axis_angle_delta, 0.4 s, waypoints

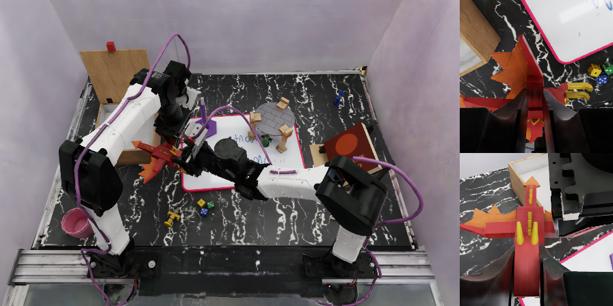R 260 153 188, 43 89 -13, 90 -43 2, 20. L 321 172 176, 19 -5 -98, -44 -90 -4, 16. Camera -168 12 930, 51 -1 -86, 0 -100 1

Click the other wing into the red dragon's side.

right position: 1.8 -0.8 0.2; rotation: 0.19 0.04 0.98 0.7; gripper: 0.0
left position: -0.2 0.2 0.0; rotation: 0.36 0.90 0.24 1.3; gripper: 0.0
